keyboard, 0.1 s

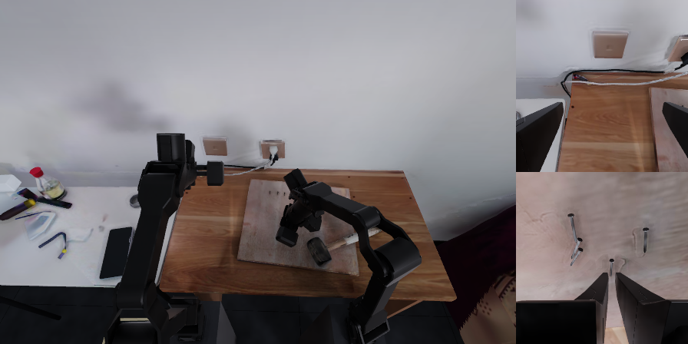R 89 799 423, -32 94 12, -33 1 -94, 7. L -179 562 470, 2 66 75, 100 0 -2, 86. Camera 838, 0 77 63, 100 0 0

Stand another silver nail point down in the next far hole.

R> f2
